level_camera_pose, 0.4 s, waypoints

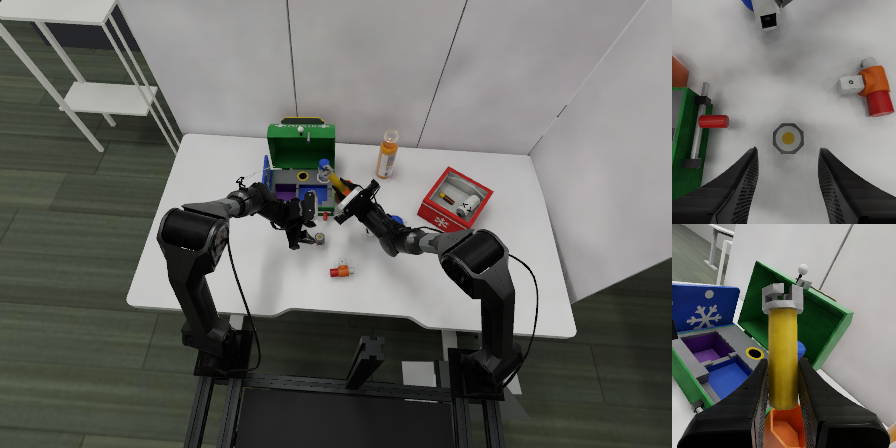R 27 805 551, -61 12 78, 71 -36 61, 21. L -52 896 458, 56 83 2, 3 0 -100, 43. Camera 961, 2 88 48, 100 -2 0
R507701388439512578571464561021 L487724364556583502503500400043

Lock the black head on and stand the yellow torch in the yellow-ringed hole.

R507701388439512578571464561000 L493733365555583502504499400044
